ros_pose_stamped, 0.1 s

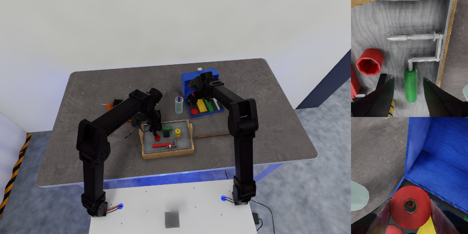R 537 -160 66, 47 37 -80, 64 -77 1, 46. L 339 31 93, 0 -25 -97, 100 4 -1, 35. Camera -127 -16 881, 55 -4 -83, -8 -100 -1
right_pose: {position: {x: 0.5369, y: -0.1604, z: 0.0663}, orientation: {x: -0.892, y: -0.323, z: -0.298, w: 0.101}}
right_gripper: {position: 0.0457}
left_pose: {position: {x: 0.3389, y: 0.0312, z: 0.0931}, orientation: {x: 0.688, y: 0.715, z: -0.091, w: 0.089}}
left_gripper: {position: 0.0351}

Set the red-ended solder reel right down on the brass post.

right_pose: {position: {x: 0.5391, y: -0.1604, z: 0.0577}, orientation: {x: -0.892, y: -0.322, z: -0.302, w: 0.101}}
right_gripper: {position: 0.0000}
left_pose: {position: {x: 0.3413, y: 0.0267, z: 0.0825}, orientation: {x: 0.683, y: 0.718, z: -0.094, w: 0.094}}
left_gripper: {position: 0.0344}
